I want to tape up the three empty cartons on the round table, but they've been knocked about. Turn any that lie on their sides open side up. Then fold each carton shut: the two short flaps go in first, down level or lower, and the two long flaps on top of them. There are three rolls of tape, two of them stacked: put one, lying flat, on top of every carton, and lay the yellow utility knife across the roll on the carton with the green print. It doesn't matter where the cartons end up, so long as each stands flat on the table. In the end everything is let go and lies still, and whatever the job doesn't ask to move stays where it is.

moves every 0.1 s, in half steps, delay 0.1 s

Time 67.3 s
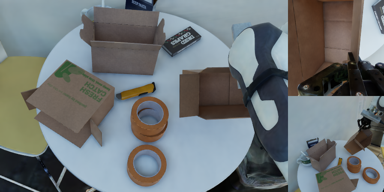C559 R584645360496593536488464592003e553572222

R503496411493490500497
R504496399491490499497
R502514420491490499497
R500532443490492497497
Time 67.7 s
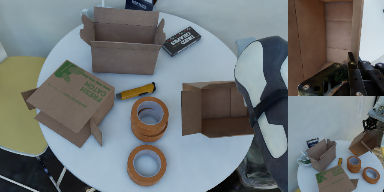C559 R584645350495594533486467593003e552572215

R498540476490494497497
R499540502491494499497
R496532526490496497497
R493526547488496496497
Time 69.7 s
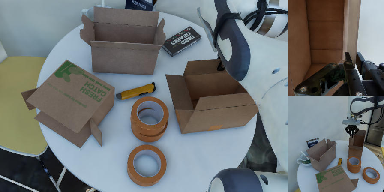C559 R577661378501600495481505598018e559587262

R500504517497502500513
R498504513497500500505
R498506513
R497506510
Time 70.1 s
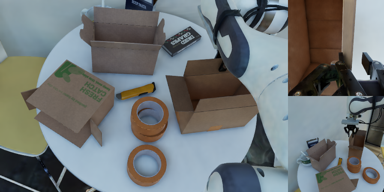C559 R577662379501600494481506598035e559589265

R498504506
hold
hold
hold
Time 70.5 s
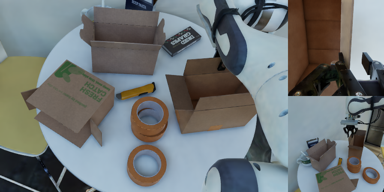C559 R577662380501600493481507598035e559590266

hold
R500466500
R499432502
R503412502501494498540
R508408503503486500540
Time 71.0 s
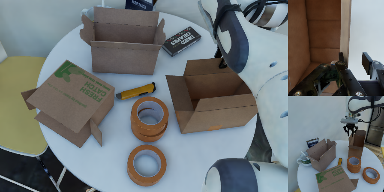C559 R577655380501600493481507598038e559590266

R514426501502472501540
R521446495500460503540
R526460494500454503532
R530466492500450503523
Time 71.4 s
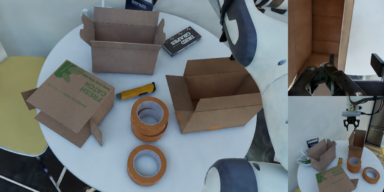C559 R578645380502600494470506595068e559590266

R530466492500450503515
R529464491502448504506
R519474494502462504500
R511486495500476503500
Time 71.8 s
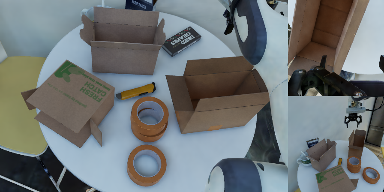C559 R582640379503600495450506586087e560590266

R504494495500486503500
R501498496500490503500
R502500497500490503500
R502500497500492503500
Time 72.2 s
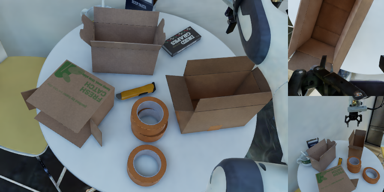C559 R583639379503600495445505584087e561590266

R502500497500494503500
hold
hold
hold
